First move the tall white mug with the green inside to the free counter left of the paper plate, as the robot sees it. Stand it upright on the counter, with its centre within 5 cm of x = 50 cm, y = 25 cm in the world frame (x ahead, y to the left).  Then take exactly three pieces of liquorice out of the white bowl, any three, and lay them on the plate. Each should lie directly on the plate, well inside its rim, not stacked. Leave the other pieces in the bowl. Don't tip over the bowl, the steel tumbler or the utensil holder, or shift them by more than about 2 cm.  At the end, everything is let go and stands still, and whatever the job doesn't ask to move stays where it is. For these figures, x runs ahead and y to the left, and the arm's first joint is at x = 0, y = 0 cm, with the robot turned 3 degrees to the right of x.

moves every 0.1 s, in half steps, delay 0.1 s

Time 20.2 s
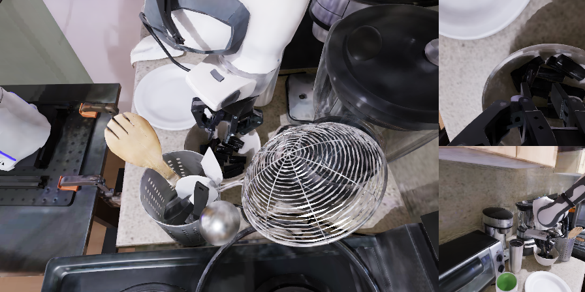C561 R498620319479598497598521494029e413487328

R494490503
R496494504
R499496504
R497500506
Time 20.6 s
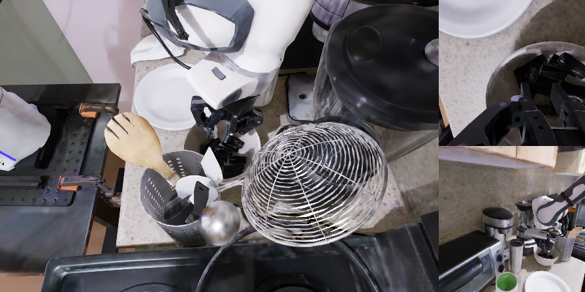C561 R497619318477597497597523493029e413487328

R500500506
R499500504
hold
hold
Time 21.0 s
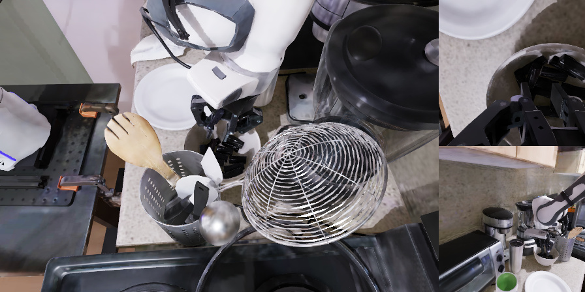C561 R497619319477597498597523494029e413487328

hold
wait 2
R496516499
R493532499
R490544499
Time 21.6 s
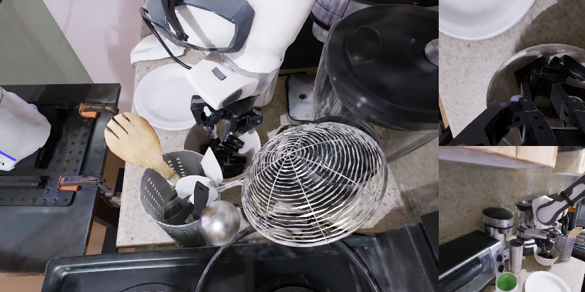C561 R497619319476597499597523494029e414487328

R491552497501500499500
R494552497
R497548497
R499542499
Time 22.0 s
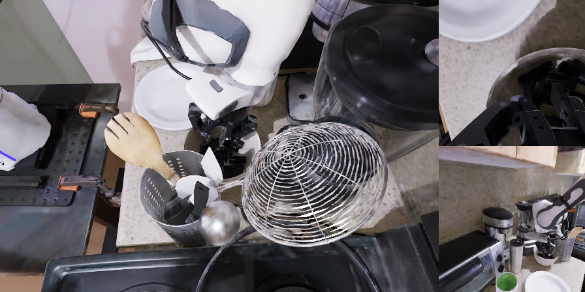C561 R495625319475597499597525494029e416488328

R499538499
R501528499
R503520500
R504512498
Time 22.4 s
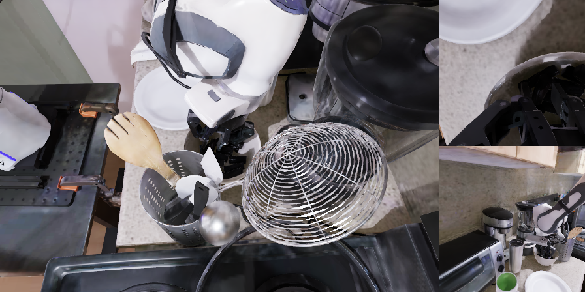C561 R494629319474597500596526494029e418490327

R504510498
R504508498
R504508498
R503508497500500497471
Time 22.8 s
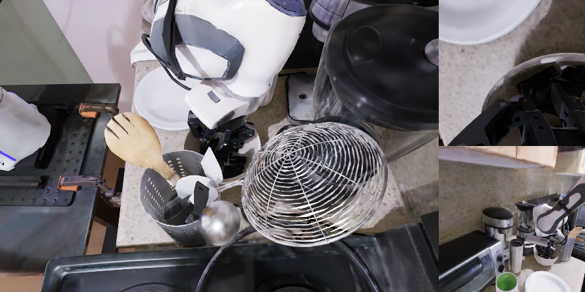C561 R494630319475597500597525494029e418490327

R501506499500500497471
R501504499499500499474
R501502499500500500484
R501502499500500500488
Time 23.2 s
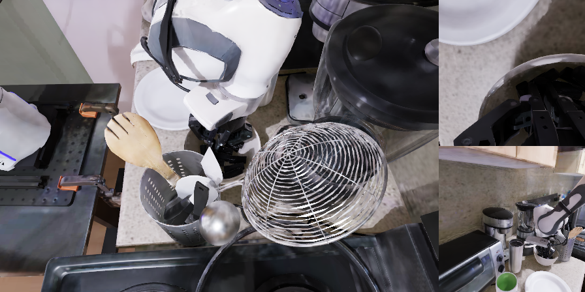C561 R494631319477597500597523494012e418490327

R501502499500500500488
R506486500500500500488
R507470501
R511448503
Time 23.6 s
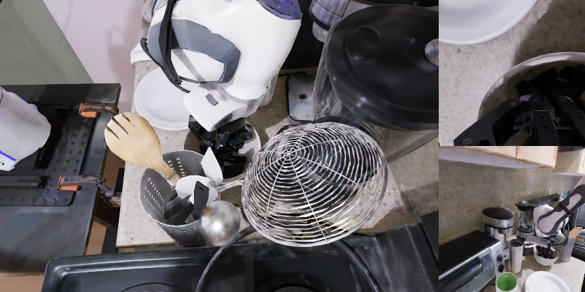C561 R494631318477597499597523494012e418490327

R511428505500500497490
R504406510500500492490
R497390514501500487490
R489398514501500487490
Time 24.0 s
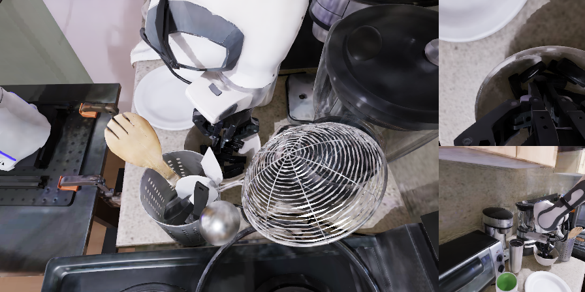C561 R498625318480598499598520494012e416488327

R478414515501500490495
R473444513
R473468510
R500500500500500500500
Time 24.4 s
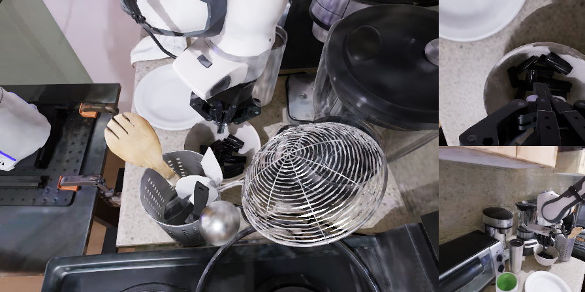C561 R499613319489599500599511494000e406483328

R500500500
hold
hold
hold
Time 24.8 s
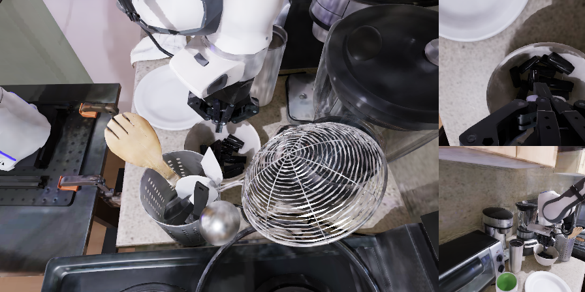C561 R498613319488599500599511494000e405483328

hold
R503512497499500499530
R503526494499498499530
R501542490497498497527
R498556487496496499518
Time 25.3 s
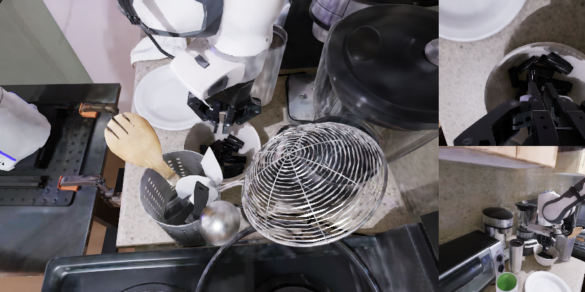C561 R499614319489599500599511494017e406483328

R495562487494496500509
R497562486494494500500
R497552486494494500500
R497544489494496500500
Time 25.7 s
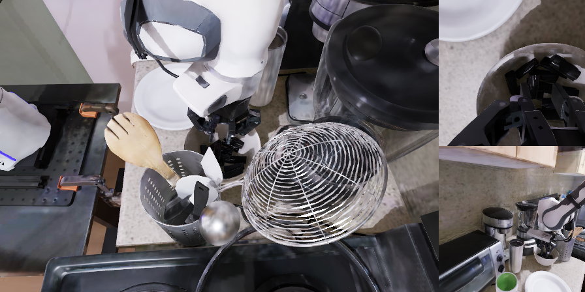C561 R499622318490599499599510494031e410485328

R496536490494496500500
R497530492494496500500
R496528493496496499500
R496528493
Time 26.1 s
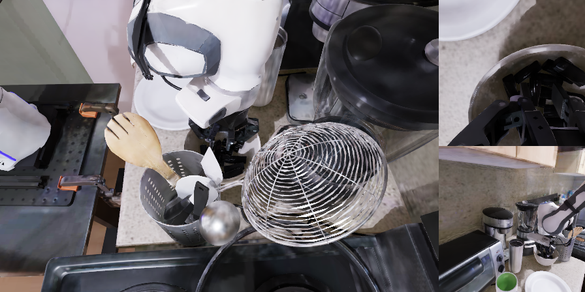C561 R498628317490599499599510495031e414487327

R494520494
R494514494
R496506493
R497502494
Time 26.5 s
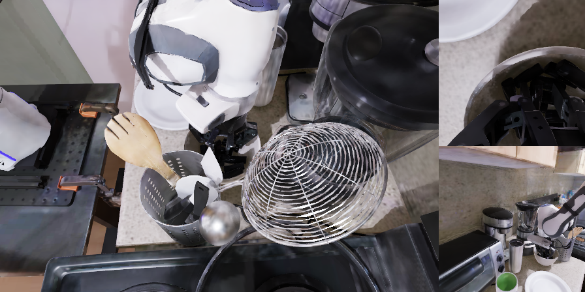C561 R498631317490600499599510495031e415488327

R497502494
R497502494
R496502496496498502470
R497502497497500500470
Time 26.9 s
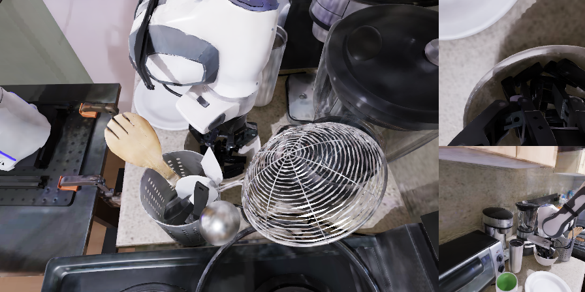C561 R498631317490600498599510496030e415488327

R497502500497502500472
R499502501497502500482
R499502501500502500488
R499502501500502500489
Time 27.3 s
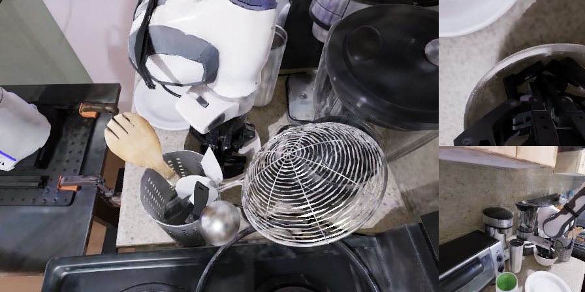C561 R498631316490599497599510497012e415488327

R499486501500502500489
R501470501
R502450504
R503432506
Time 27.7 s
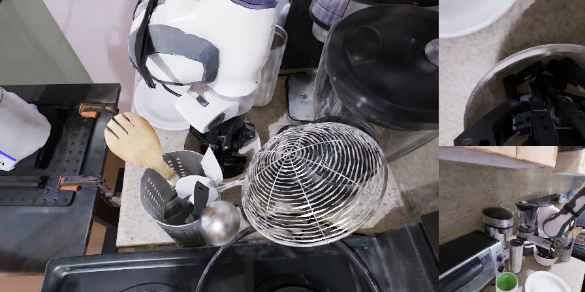C561 R498631317491600497600509496012e415488327

R496410510501502499490
R490396513503502497490
R488404513
R483420515504500498490
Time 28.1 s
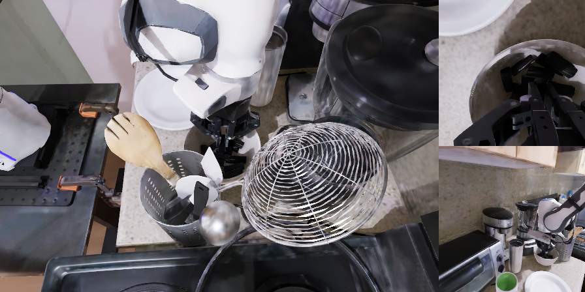C561 R500621317494600496600506496012e409485328

R479448513
R479470513
R480484512506502503490
R483490512504502504490
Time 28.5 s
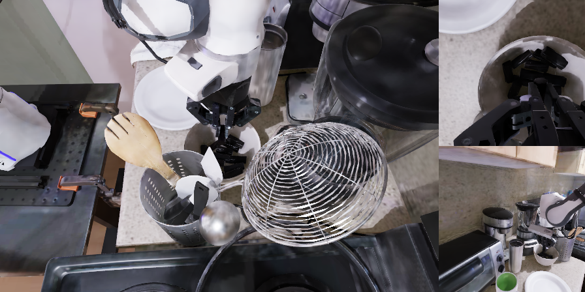C561 R500614317496600496600504496012e403482329

R487488510506502503490
R490488510
R493488507
R496492504
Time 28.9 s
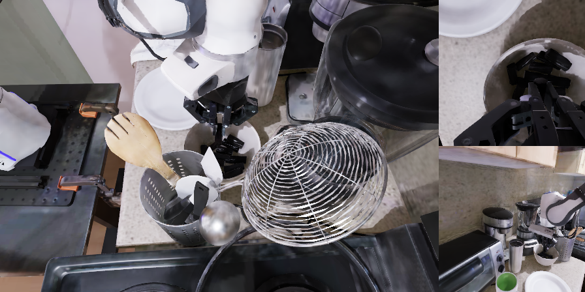C561 R498613318495600498600505494012e402482329

R497496503
hold
hold
R501504499
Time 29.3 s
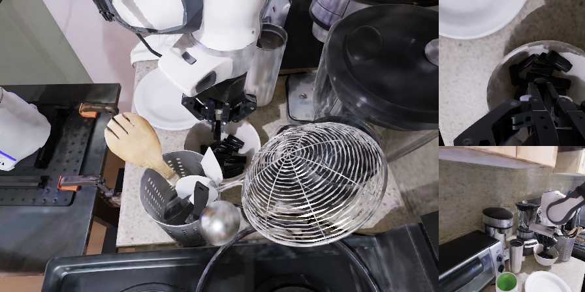C561 R497612319495600498600505495012e401481329

R503504497
R503502497
R503502497
R503502497
R503502497
R504502498
R503502500
R503502500
R503502500
R503502500
R503502500
R503502500
R503502500
R497496514
R491488530
R480484556
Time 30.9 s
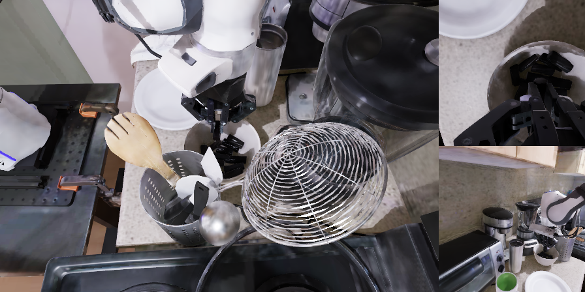C561 R497612320494600498600506496012e401481329

R469478576
R462478577499504499490
R452484582498504496490
R447492582498506496490
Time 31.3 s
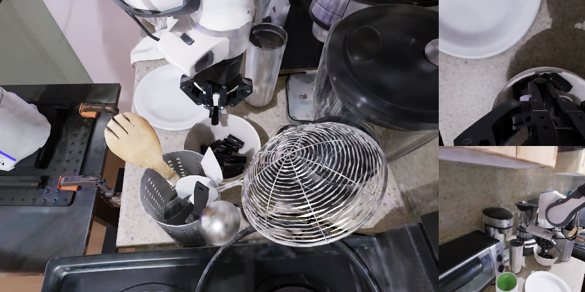C561 R496611329495600499600505498012e399481331

R447500579500506494490
R449512579500506492490
R451522577500506492490
R452526573500506492490
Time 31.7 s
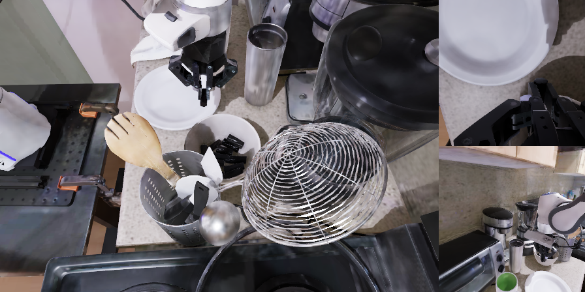C561 R489613341495600499600505497012e395479333

R455532573500506492490
R455534573500506492490
R458534570500506492490
R458538570500506492490
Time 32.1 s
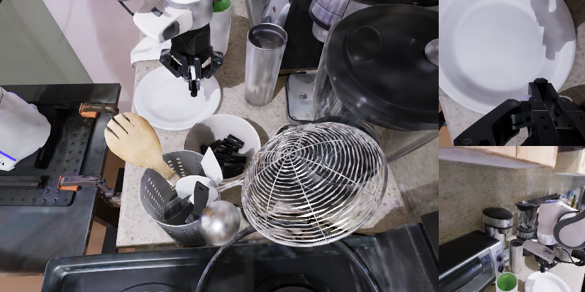C561 R483619353498600499600502497012e394479335

R463540564500504492490
R467540557498504493490
R478530540500504494490
R486530526498504496490
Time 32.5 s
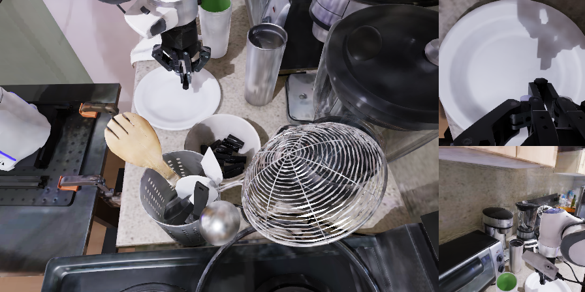C561 R478624362500600500600500496012e395479337

R493530516498504496490
R496532513497502494490
R496530513497502494490
R496524513
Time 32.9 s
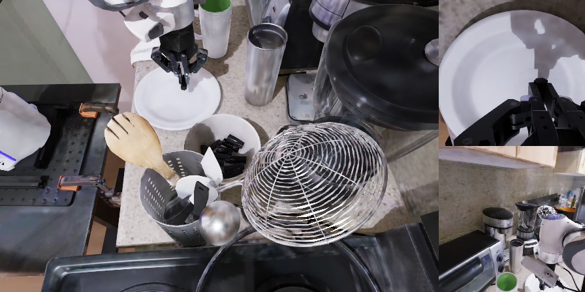C561 R476628365500600500600500495012e398480338

R497520509
R499518507
R500520506
R500520503
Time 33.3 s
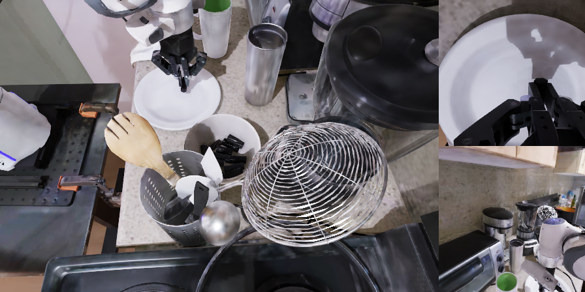C561 R476631366500600500600500495012e401481339

R500518503
R500512503
R501506501
hold
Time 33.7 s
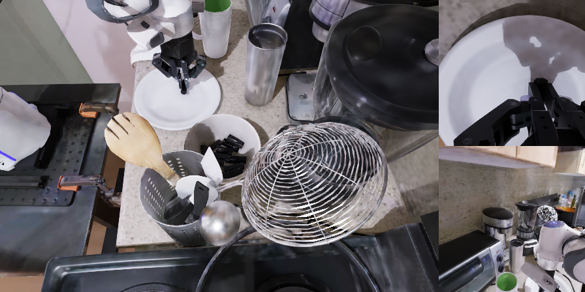C561 R475634366500600500600500495012e403482339

hold
hold
hold
hold
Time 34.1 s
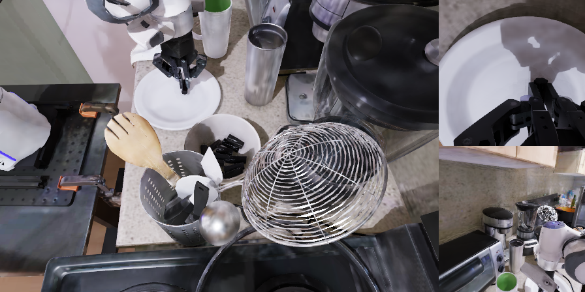C561 R476634367502600500600498495012e403482339

hold
hold
hold
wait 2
R500500500500500500518
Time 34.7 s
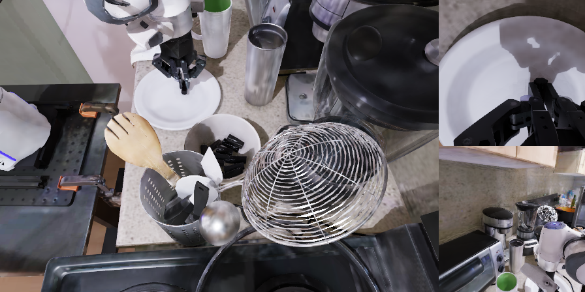C561 R476634367502600499600498494012e403482339

R500498500500500500518
R501478499500500500518
R500458497500500500509
R511430469499502501496
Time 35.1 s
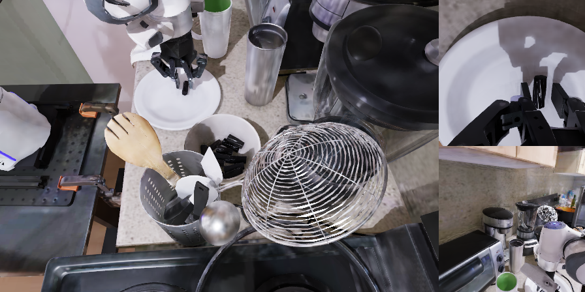C561 R476634367503600499600497494030e402482339

R517406442
R522408419499504507500
R526418409499504507500
R525434410499502510500
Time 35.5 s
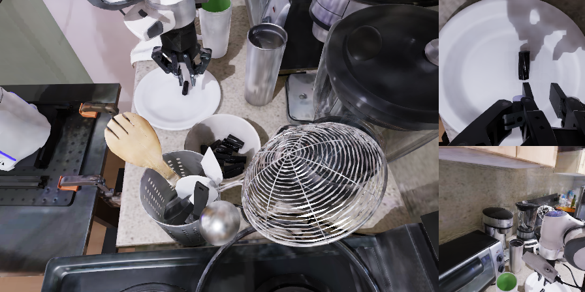C561 R480624359503600498600496492026e395479337

R514458439500500508500
R517466442502500510500
R518468440502502510500
R524466426502502510500
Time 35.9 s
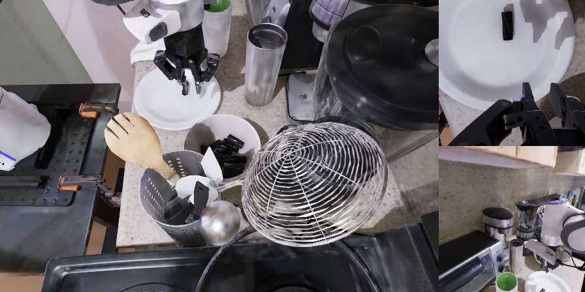C561 R483618349502600496599497490026e391478334

R520470442502500510500
R521472437502502510500
R523476433500502511500
R527478423500502514500
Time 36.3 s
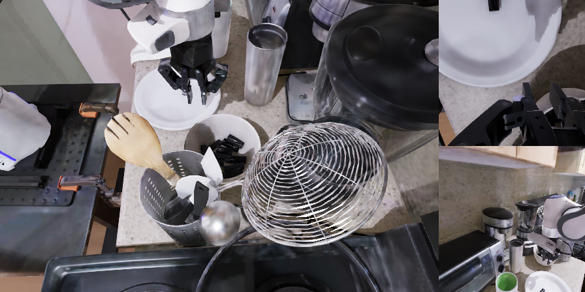C561 R487614338501600495599499487026e391478333

R523484439502500513500
R527492434500500514500
R528498430500500514500
R532502423499502516500
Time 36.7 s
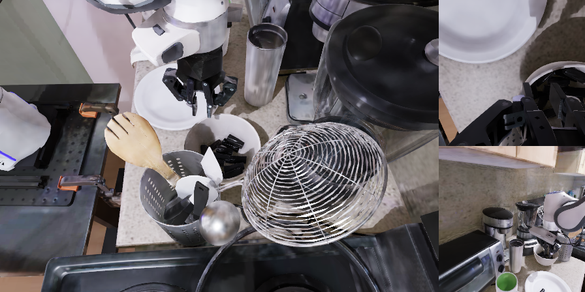C561 R490611327497600495599502484026e393479331

R527502434500500514500
R523516444499500516500
R517526456498498517500
R515530464498498517500
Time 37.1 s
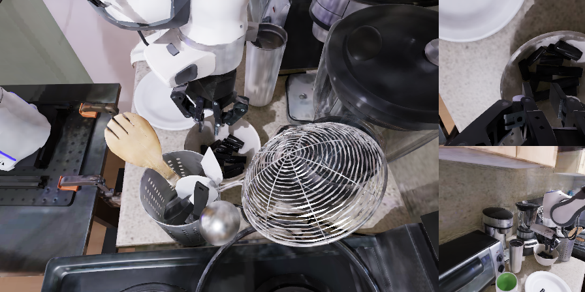C561 R493611318494600494598505481026e398480329

R512530470498498517500
R512526473497498514500
R507522479497498514500
R504518484499498513500
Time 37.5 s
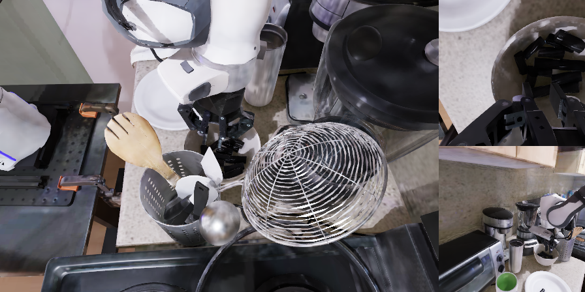C561 R495616313489599492598509481026e405483328

R503518489499498513500
R501516490499498513500
R501518490497498511500
R501514490499500510500
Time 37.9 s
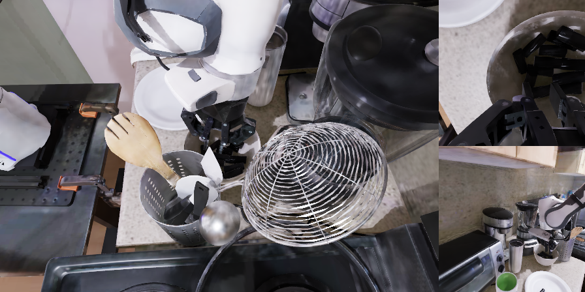C561 R495619312486599491597512481026e408484328

R501508493500500508500
R501504496500500508500
R501500496502500507500
R500498497502500507500
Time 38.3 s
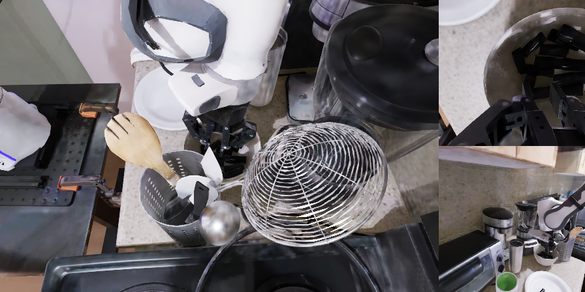C561 R496621311485598490597513481026e410485328

R500498497500500506500
hold
hold
hold
